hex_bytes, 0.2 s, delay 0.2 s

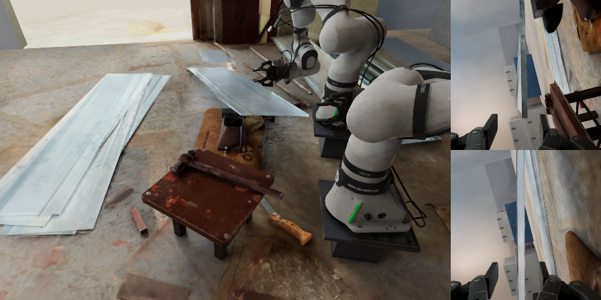R 154 665 1536, -98 6 -18, 11 97 -23, 52. L 306 514 883, -100 7 6, 5 97 -25, 53. Camera 829, -1 60 80, 100 1 0

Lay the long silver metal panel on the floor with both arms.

82F8267EC84881F8046A182D80D82983A81A8046B3
